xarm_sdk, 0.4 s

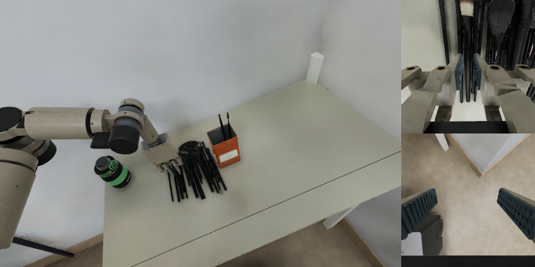R 410 -447 -235, 32 -3 -95, -2 -100 2, 76. L 566 351 29, 0 0 -100, 60 -80 0, 14. Base. Head 25 53. Camera 341 19 607, 53 39 -75, 35 -91 -23
right.set_servo_cartesian([410.5, -446.7, -234.5, 178.7, -18.6, -0.8])
right.set_gripper_position(850)
left.set_servo_cartesian([566.1, 351.4, 29.1, 179.9, 0.0, 37.1])
left.set_gripper_position(159)
base.move(0.0, 0.0, 0.0)
head.move(24.9, 52.8)

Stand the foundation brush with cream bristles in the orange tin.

right.set_servo_cartesian([410.3, -446.8, -234.5, 178.7, -18.6, -0.8])
left.set_servo_cartesian([560.4, 359.1, 24.6, 179.9, -0.1, 36.9])
left.set_gripper_position(168)
base.move(0.0, 0.0, -0.1)
head.move(24.8, 52.8)
